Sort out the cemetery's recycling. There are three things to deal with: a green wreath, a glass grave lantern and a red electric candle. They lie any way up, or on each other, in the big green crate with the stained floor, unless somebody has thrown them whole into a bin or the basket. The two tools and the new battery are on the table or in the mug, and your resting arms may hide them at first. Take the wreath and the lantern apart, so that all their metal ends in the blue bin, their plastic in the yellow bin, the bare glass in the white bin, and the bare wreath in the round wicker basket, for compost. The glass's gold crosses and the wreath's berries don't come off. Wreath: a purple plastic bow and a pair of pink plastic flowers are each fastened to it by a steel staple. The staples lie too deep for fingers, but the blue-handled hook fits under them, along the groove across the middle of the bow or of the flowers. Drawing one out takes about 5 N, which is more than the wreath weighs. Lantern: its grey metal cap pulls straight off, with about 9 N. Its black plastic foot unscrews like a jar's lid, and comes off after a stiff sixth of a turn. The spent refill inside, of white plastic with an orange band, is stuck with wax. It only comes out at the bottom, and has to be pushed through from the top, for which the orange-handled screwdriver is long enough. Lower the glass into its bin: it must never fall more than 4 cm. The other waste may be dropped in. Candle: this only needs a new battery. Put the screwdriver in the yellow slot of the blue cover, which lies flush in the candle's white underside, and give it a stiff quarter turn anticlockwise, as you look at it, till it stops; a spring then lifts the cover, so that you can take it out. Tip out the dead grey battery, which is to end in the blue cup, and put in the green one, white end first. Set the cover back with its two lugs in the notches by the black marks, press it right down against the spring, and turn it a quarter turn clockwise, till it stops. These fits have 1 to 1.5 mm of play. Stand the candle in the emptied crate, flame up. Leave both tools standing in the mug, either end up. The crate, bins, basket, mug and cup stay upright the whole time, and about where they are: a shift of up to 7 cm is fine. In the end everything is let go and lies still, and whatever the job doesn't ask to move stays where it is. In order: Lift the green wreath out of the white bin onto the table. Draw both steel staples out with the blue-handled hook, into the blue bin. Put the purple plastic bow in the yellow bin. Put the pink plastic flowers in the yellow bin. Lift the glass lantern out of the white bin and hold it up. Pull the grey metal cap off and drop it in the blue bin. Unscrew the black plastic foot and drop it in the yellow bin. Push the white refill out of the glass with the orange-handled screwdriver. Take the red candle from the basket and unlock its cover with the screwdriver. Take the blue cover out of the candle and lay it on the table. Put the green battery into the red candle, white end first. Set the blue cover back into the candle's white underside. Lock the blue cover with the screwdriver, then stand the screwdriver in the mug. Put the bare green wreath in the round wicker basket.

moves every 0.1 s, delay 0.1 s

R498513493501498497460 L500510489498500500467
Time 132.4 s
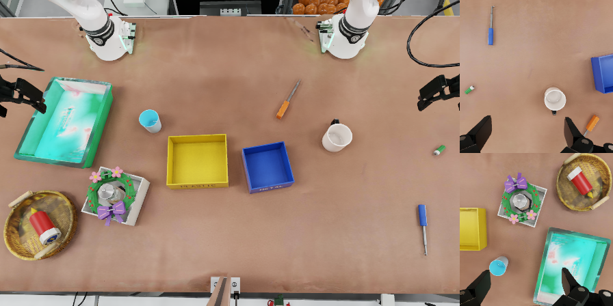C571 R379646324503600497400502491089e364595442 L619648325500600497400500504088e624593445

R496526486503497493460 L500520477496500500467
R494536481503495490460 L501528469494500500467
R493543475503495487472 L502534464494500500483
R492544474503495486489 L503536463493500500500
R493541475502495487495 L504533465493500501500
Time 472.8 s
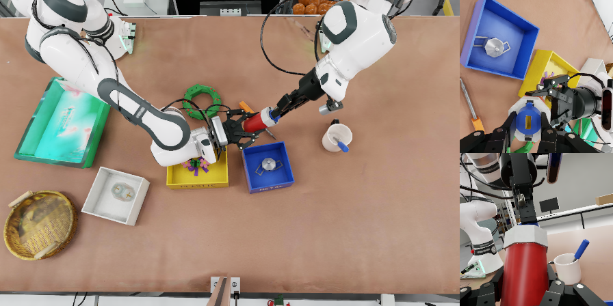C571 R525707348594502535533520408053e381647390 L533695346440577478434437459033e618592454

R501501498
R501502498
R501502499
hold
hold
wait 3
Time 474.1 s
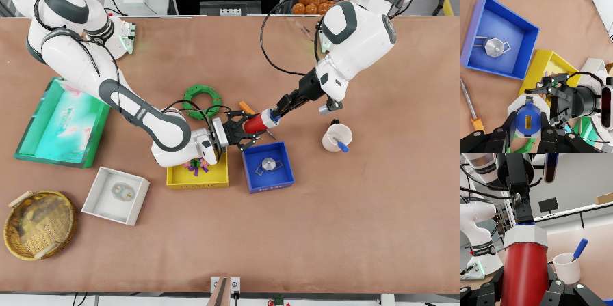C571 R526707347594502534533522408053e382648390 L533695346440577478434437459033e618592454

R502497499
R502497497
R503496497
R503496496 L499500502
R503496496501499500490 L498500502
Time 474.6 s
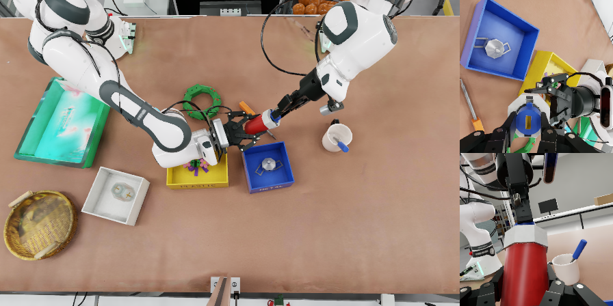C571 R526707346594501534533522408053e382649389 L534695346440577478434437459033e618592454

R504495497 L498501503
R504494498 L498501504
R504494500 L497501504
R504493501 L497501505
R504493501 L496501505
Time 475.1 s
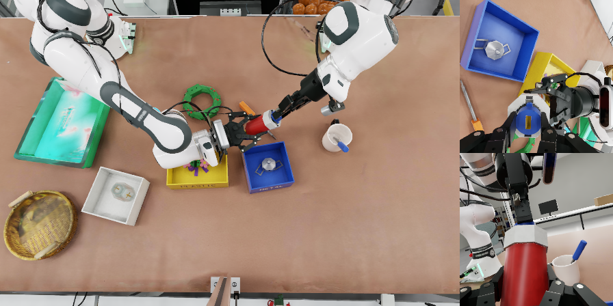C571 R527707346594500534533523408053e383649389 L534695345440577478434437459033e618592454

R504493501 L496501505
R504493501 L496501505
R504493501 L496501505
R503493501 L496501505
R501497501 L496501505
L496501506
R498500500 L496501506
R498500500 L496501506503503501490
R498500500 L496501505506505502490
R498500500 L496501505508507503490
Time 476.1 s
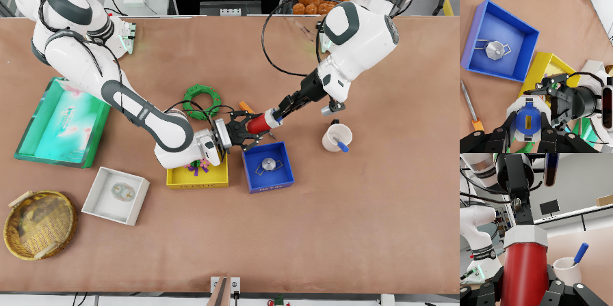C571 R528705346594500535534523409053e384649390 L535695345440577478434437459033e618592453

R497500498 L496501503509508503490
R497500497 L495501502509508503490
R496501496 L495501501508508503490
R496501496 L495502501506507502490
R496502497 L495501502503505502490
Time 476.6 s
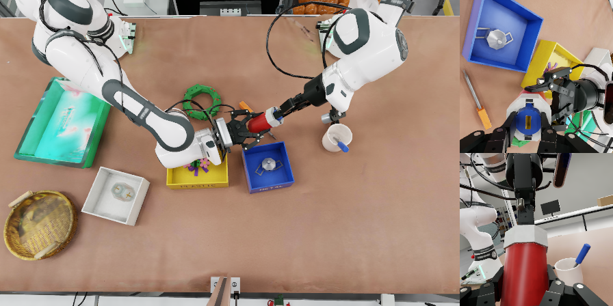C571 R529705347594500535534523409053e384649390 L535695346437577491433440457033e618592450

R496502497 L495502502501503501490
R496502498 L496502503
R497502499 L496502504
R497502499 L496502504
R497502499 L496502504
R497502499 L496502504
R497502499 L496501503
R497502499 L496501503
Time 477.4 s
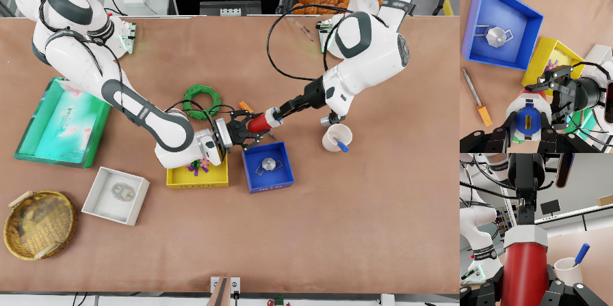C571 R529705347594500535534523409053e384649390 L535695346436577493432440457033e618593448

R497501499 L496501503
R497501499 L496500504500502501517
R497501499 L497500504500502501517
R497501499 L497500504501502501517
R497500500 L497500502500501501512
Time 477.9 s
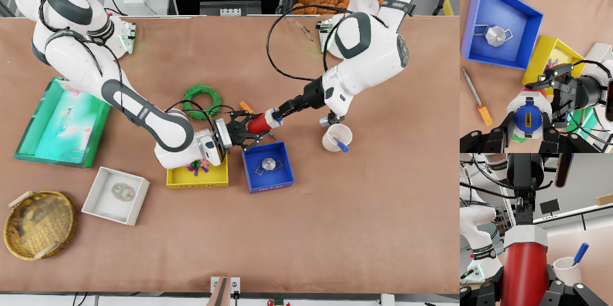C571 R528705346594501535533523409053e384649390 L534695347436577495432440458043e617593448

R498499504 L501499496
R499499506 L502499494
R500500507 L503499493
R500500507 L503499493
R500500507 L503499493
R500500507 L503499493
R500500507 L503499493
R500500507 L506496493
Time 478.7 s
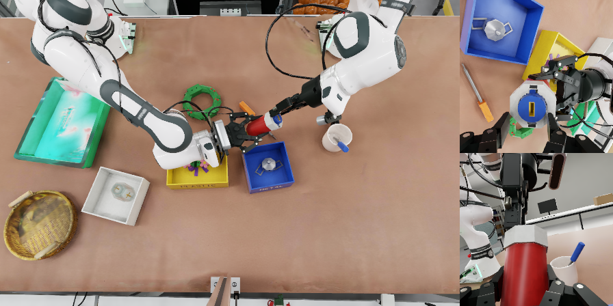C571 R528705344594501534532523408053e383649389 L533695348436576497431440459049e617593448

R500500507 L509493493499497500500
R499500505 L513488494
R499499503 L516483496
R499499501 L521475499499498500506
R498499501 L525469504500499499506
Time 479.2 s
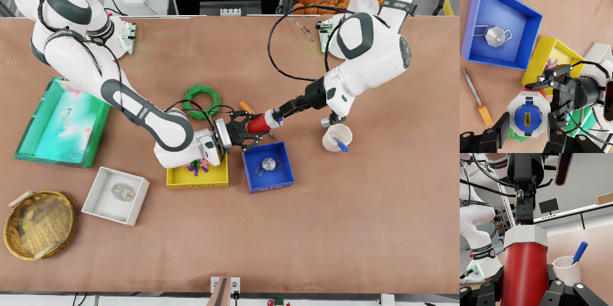C571 R528706346594501534533523409053e383649390 L535694345436576494432439458049e618593449

L529465508500500499506
L530463511
L524471511
L517482511
L510491511502498498500
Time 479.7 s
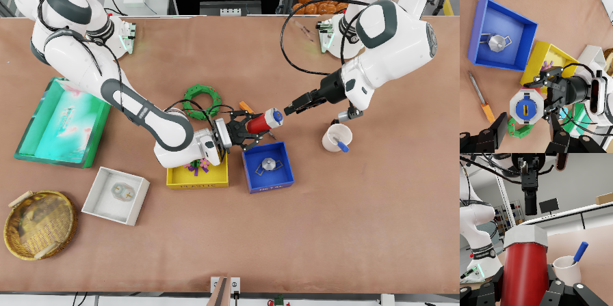C571 R528705346594501535533523409053e383649390 L543684344435575493433438460055e622592454

L508497511503498498500
L507499511503499498500
L507498511502499498500
L507498511502499498500
L507498511502499498500
